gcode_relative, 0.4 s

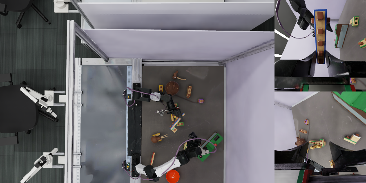R 449 -25 206, 55 45 -70, -1 -84 -54, 81. L 344 130 232, 33 -93 12, 4 -12 -99, 31. Camera 56 289 2009, -3 2 -100, 100 1 -3

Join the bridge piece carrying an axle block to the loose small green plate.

T1 G91 G1 X0.6 Y-11.9 Z-44.9 A-8.6 B-4.0 C-5.7 S81.4
T2 G91 G1 X0.0 Y0.0 Z0.0 A0.0 B0.0 C0.0 S0.0
